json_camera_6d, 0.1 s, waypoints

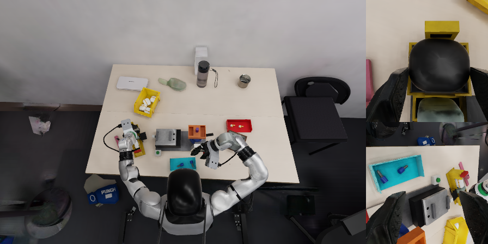R 64 157 838, -63 50 59, -77 -36 -52, 56. L -301 50 1079, -18 -25 95, 95 -30 11, 62. Camera 1058, -2 -41 -91
{"right": {"position": [0.064, 0.157, 0.838], "rotation": [0.048, 0.786, -0.616, -0.773, -0.361, -0.522], "gripper": 0.056}, "left": {"position": [-0.301, 0.050, 1.079], "rotation": [-0.257, -0.923, -0.288, 0.949, -0.297, 0.107], "gripper": 0.062}}

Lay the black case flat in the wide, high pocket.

{"right": {"position": [0.063, 0.157, 0.838], "rotation": [0.046, 0.788, -0.613, -0.776, -0.358, -0.519], "gripper": 0.056}, "left": {"position": [-0.300, 0.052, 1.081], "rotation": [-0.254, -0.925, -0.283, 0.948, -0.296, 0.117], "gripper": 0.051}}
